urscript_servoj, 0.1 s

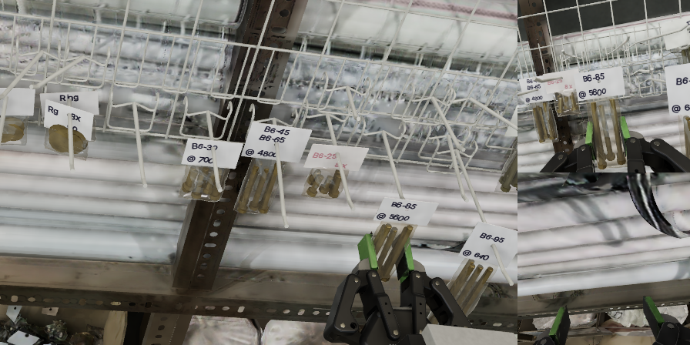R joints -6 -70 -43 -172 -13 157 -32, 352 -542 679, 82 2 -57, 1 -100 -2, 88. L joints 11 -65 -77 -128 51 135 -109, 262 -168 821, 98 3 21, 4 -100 -2, 32. Camera -273 186 1454, 68 -26 -69, -12 -96 25
servoj([-0.1056, -1.2202, -0.7556, -3.0088, -0.2330, 2.7376, -0.5501]) # right
rq_move(0) # right
servoj([0.1898, -1.1309, -1.3464, -2.2284, 0.8977, 2.3483, -1.9036]) # left
rq_move(163) # left

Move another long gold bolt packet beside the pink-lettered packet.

servoj([0.2246, -1.1329, -1.3456, -2.2245, 0.9121, 2.3788, -1.9173]) # left
rq_move(255) # left
